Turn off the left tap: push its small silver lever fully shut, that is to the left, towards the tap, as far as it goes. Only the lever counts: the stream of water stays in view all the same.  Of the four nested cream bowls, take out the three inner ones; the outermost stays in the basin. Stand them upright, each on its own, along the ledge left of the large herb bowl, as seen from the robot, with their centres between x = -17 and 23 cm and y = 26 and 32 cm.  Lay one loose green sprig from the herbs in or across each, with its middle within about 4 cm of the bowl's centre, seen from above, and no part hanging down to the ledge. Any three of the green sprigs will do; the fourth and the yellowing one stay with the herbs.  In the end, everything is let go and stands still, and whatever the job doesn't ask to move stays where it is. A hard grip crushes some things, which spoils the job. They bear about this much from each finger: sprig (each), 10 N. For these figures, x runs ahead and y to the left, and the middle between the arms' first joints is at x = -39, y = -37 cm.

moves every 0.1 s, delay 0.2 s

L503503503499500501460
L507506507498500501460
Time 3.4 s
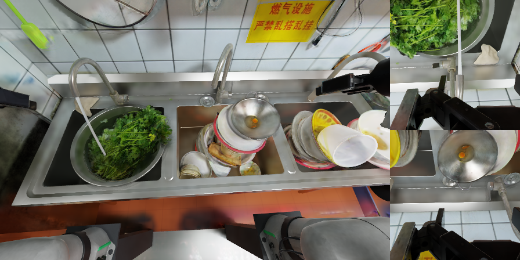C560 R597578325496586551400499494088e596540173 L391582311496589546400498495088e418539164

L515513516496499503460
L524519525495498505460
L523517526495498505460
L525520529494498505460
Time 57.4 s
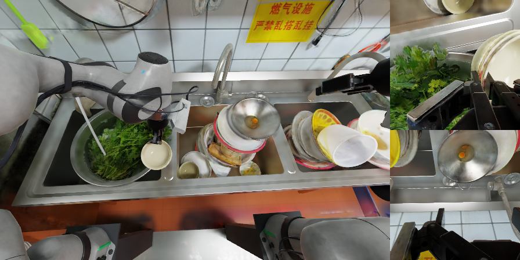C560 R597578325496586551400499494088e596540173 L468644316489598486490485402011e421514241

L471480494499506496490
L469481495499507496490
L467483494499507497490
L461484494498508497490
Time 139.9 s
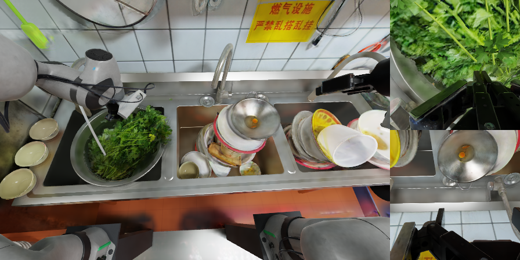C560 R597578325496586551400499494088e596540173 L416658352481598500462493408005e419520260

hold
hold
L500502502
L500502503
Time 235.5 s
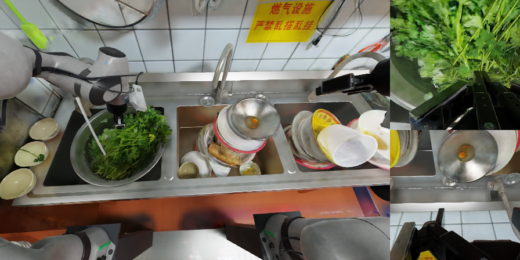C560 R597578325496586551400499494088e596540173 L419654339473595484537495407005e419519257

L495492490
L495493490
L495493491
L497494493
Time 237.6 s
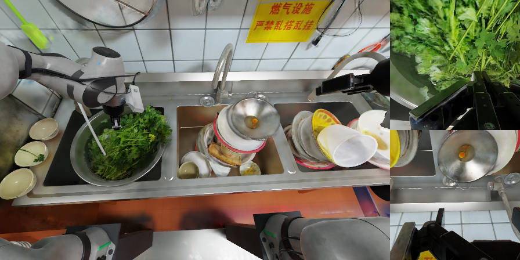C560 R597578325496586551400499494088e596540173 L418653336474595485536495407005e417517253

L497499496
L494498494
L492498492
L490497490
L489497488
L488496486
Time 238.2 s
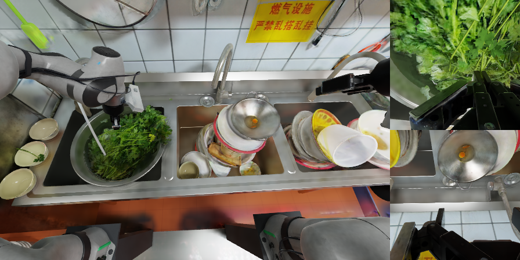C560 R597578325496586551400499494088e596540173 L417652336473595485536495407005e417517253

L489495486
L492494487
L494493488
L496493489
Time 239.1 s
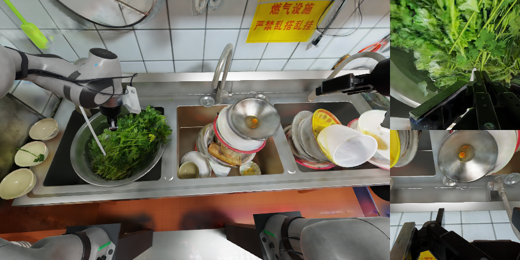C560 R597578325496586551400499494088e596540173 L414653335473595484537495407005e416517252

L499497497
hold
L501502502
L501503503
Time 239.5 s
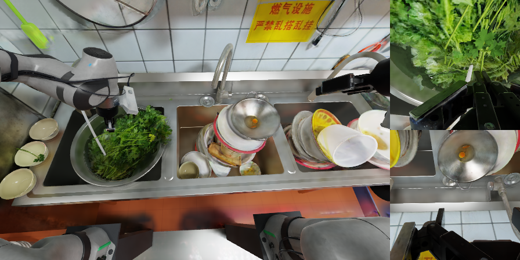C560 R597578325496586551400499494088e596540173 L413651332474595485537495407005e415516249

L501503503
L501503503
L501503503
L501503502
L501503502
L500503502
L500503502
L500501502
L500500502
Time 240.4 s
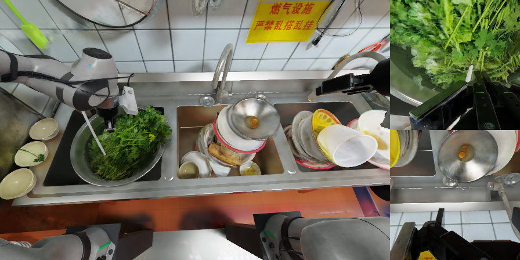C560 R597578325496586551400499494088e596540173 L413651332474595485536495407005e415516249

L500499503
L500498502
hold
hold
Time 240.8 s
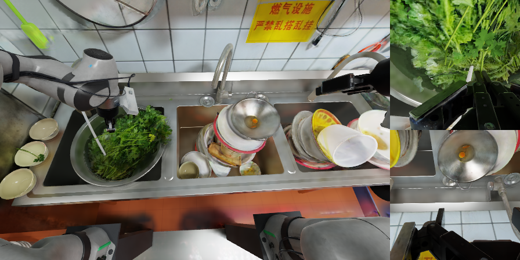C560 R597578325496586551400499494088e596540173 L414652333474595485536495407005e415516249

hold
L497499496
L494499494
L491498493
L489498491
L489498489
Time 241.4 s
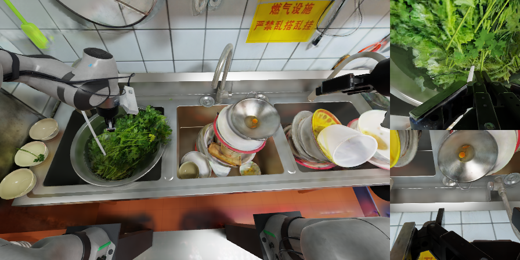C560 R597578325496586551400499494088e596540173 L413651333473595485536496407005e415516250

L489497487
L490497487
L493496488
L495495490
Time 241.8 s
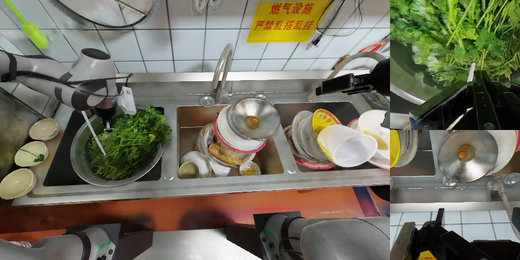C560 R597578325496586551400499494088e596540173 L410652332473595484537495407005e415516250

L497494491
L498494491
L498494491
L498494491
L498494492
L498495493
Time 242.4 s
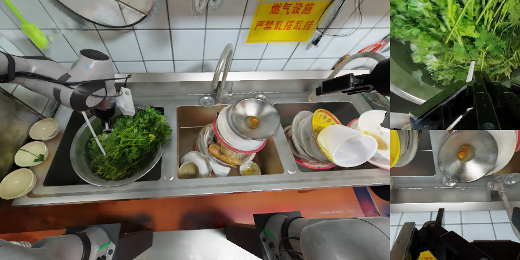C560 R597578325496586551400499494088e596540173 L410652331473595484537495407005e415515249

L499497496
hold
hold
L500502502
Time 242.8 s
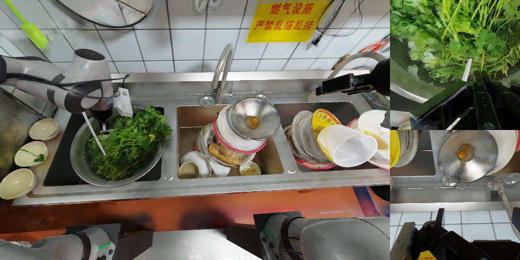C560 R597578325496586551400499494088e596540173 L409650329474595485537495407005e414515246

L500503503
L501503503
L501503503
L501503503
L501503503
L500503503
L500502502
L500502502
L500501502
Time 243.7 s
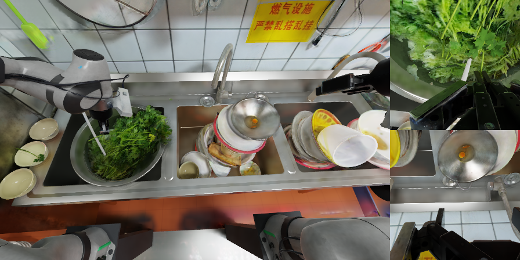C560 R597578325496586551400499494088e596540173 L409650329474595485536495407005e414515246

L500500502
L500499502
L500499502
hold
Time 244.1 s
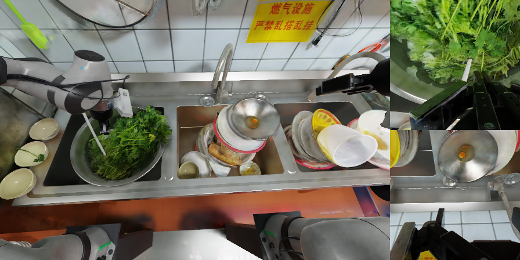C560 R597578325496586551400499494088e596540173 L409651329474595485536495407005e414515246

hold
L497499497
L494499495
L491498493
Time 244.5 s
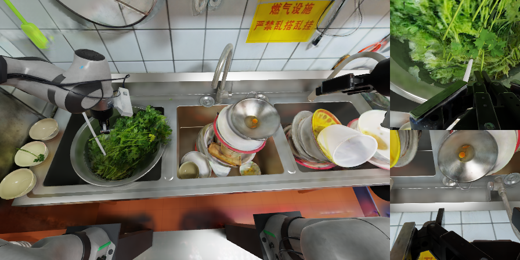C560 R597578325496586551400499494088e596540173 L409651330474595485536495407005e414515247

L489498492
L489498490
L489497488
L491497488
L494497489
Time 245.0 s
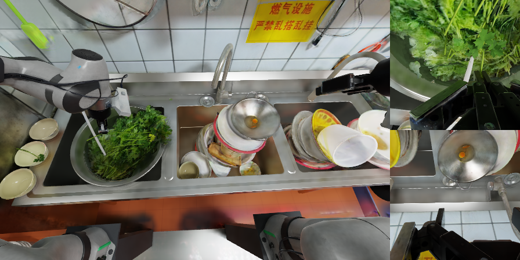C560 R597578325496586551400499494088e596540173 L407651330473595485537495407005e413515247

L496496490
L498496491
L499495491
L499495491
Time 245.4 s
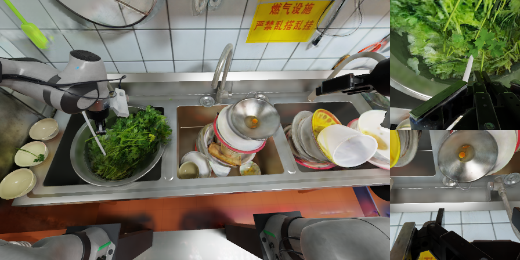C560 R597578325496586551400499494088e596540173 L405651329473595484537495407005e413515246

L499495491
L499495492
L499495493
L499496496
L500498498
hold
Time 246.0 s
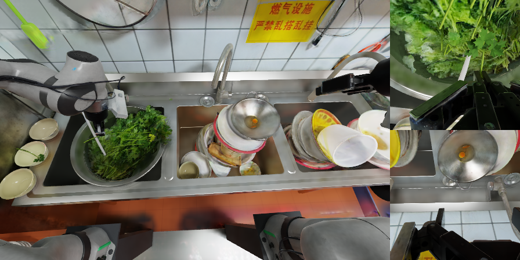C560 R597578325496586551400499494088e596540173 L405650327474595484537495407005e412514244

L500502502
L500503503
L500503503
L500503503
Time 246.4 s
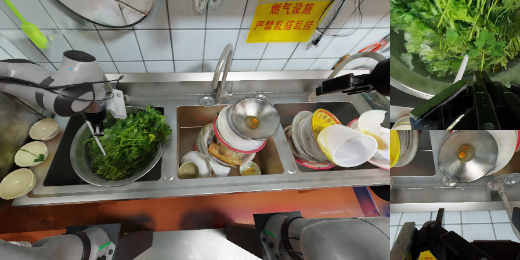C560 R597578325496586551400499494088e596540173 L405649326474595485536495407005e412514242

L500503502
L500503502
L500503502
L500503502
L500502502
L500501502
L500500502
L500499503
L500498502
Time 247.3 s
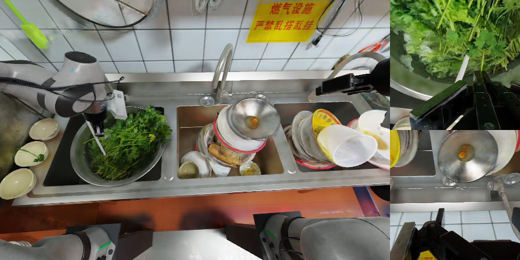C560 R597578325496586551400499494088e596540173 L405650326474595485536495407005e412514243

L500498501
L500499500
L496499497
L493499495
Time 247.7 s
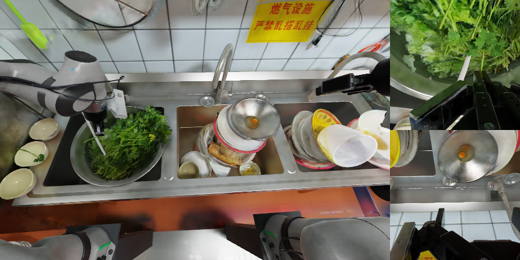C560 R597578325496586551400499494088e596540173 L405650327474595485536495407005e412514243

L491498493
L490498491
L490498490
L491498488
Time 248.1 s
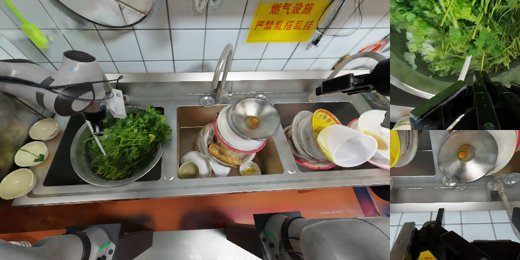C560 R597578325496586551400499494088e596540173 L403650327473595485537496407005e412514243

L493497488
L496497489
L498496490
L499496491
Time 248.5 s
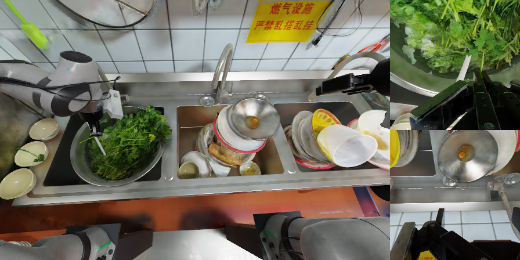C560 R597578325496586551400499494088e596540173 L401650327473595484537495407005e412514243

L500496491
L500496491
L500496491
L500495492
L500495494
L500496496
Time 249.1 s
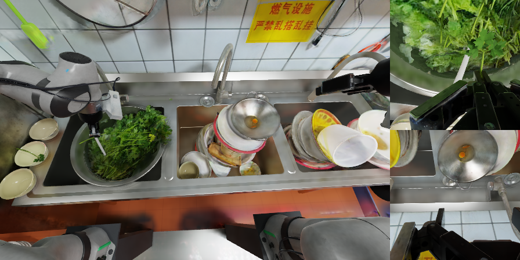C560 R597578325496586551400499494088e596540173 L400650325473595484537495407005e411514242

L500497498
hold
hold
L500502502
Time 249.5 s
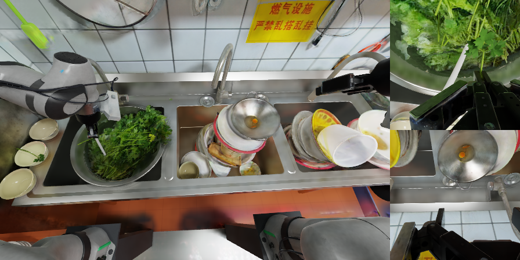C560 R597578325496586551400499494088e596540173 L400649324474595485537495407005e411513240

L500503502
L500503502
L500503502
L500503502
L500503502
L500503502
L500502502
L500502503
L500501503
L500500503
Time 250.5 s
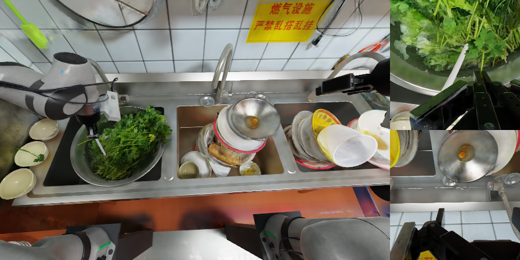C560 R597578325496586551400499494088e596540173 L400649323474595485536495407005e411513240

L500499503
L500499502
L497498499
L494498496
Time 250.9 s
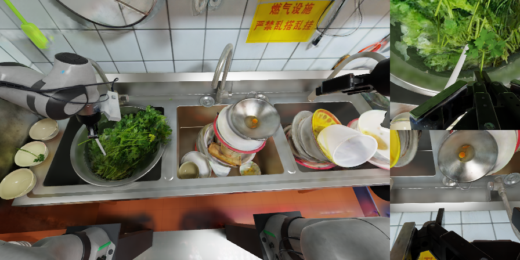C560 R597578325496586551400499494088e596540173 L400649324474595485536495407005e411513240

L491498494
L490498492
L490498491
L491497489
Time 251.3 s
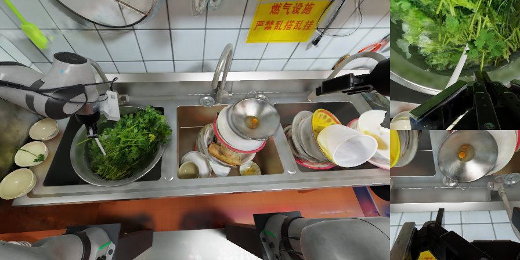C560 R597578325496586551400499494088e596540173 L399649324473595485537495407005e411513240

L493497489
L496497489
L498497490
L500497491
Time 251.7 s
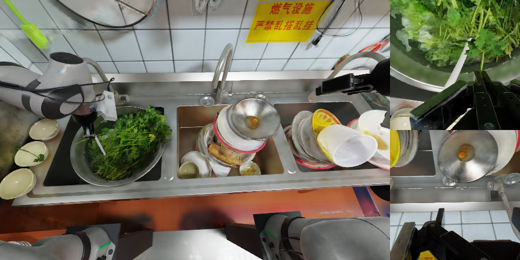C560 R597578325496586551400499494088e596540173 L396649324473595484537495407005e410513240

L500497491
L500496491
L500496491
L500496492
L500496494
L500496496
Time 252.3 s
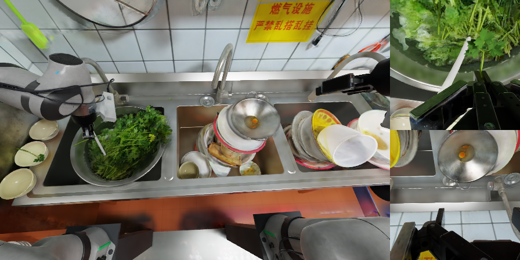C560 R597578325496586551400499494088e596540173 L396650322473595484537494407005e410513239

L501497498
L501499500
hold
L500502502
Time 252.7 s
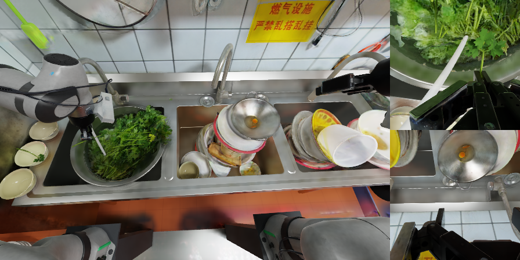C560 R597578325496586551400499494088e596540173 L396648321474595485537495407005e409513237

L500502502
L500502502
L500502502
L500502502
L500502502
L500502502
L500502502
L500502502
L500502502
L500501502
L500500502
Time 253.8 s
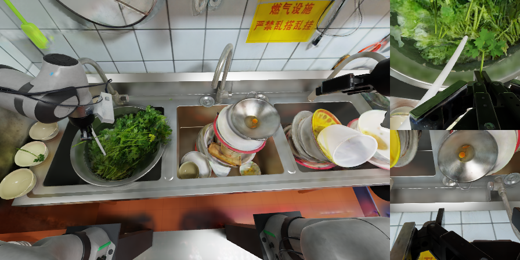C560 R597578325496586551400499494088e596540173 L396648321474595485536495407005e409513237

L500499502
hold
L497499498
L494499496
